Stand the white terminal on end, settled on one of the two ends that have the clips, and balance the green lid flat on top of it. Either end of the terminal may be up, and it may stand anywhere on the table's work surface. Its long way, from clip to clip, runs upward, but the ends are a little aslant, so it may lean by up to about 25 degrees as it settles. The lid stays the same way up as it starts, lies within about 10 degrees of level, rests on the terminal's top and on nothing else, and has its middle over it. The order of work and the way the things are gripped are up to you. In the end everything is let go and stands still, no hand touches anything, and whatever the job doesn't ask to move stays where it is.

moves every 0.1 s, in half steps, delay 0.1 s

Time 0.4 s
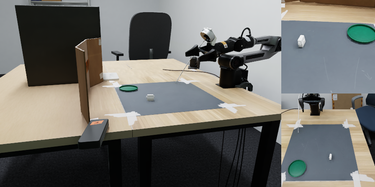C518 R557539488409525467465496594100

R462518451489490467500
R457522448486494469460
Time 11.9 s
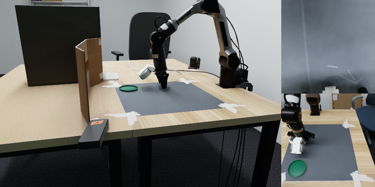C518 R527573497517599503489499599032

R494490498
R492476498498502506540
R490464497498502506540
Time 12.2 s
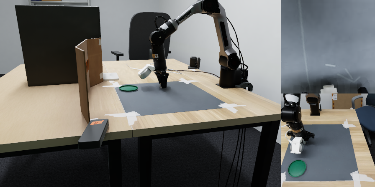C518 R527572497515599502489499599047

R464446494497500516540
R442434491498500522533
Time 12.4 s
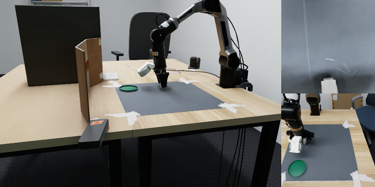C518 R525569497512599502490499599079

R422446487497498524520
R417466486498498522507
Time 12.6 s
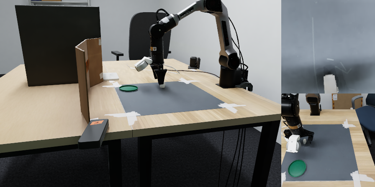C518 R518564496503600501490499599099

R415482483498498520500
R440496484498498512500
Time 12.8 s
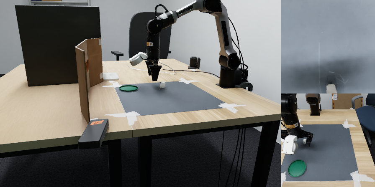C518 R511561495497600500490499599099

R442504485499498510500
R439508486499498510500
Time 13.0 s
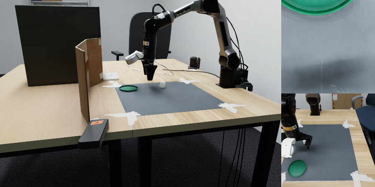C518 R507561495495600500490499599099

R436510485498498512500
R443508487498498512500
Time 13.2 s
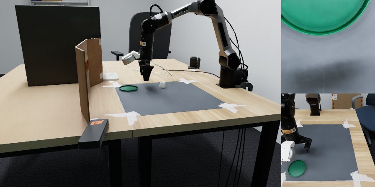C518 R502562494492600500490499599099

R453506488499498510500
R465506490498498506500
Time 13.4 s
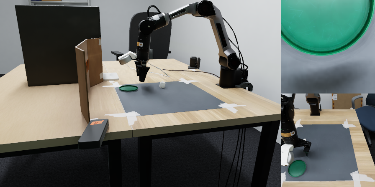C518 R498562494489599499490499599099

R470508489499498504500
R474508490499498504500
